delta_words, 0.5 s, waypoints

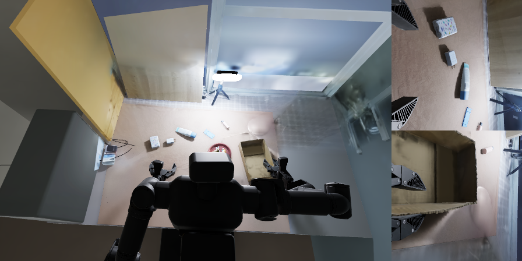R 498 1311 452, -10 65 75, 99 1 13, 40. L -168 1264 429, 15 57 81, 98 1 -18, 108. Camera 1366, 1 89 45, 100 -1 0

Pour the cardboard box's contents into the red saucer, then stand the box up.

R right 2 up 52 near 15 tipaway 0 open 19
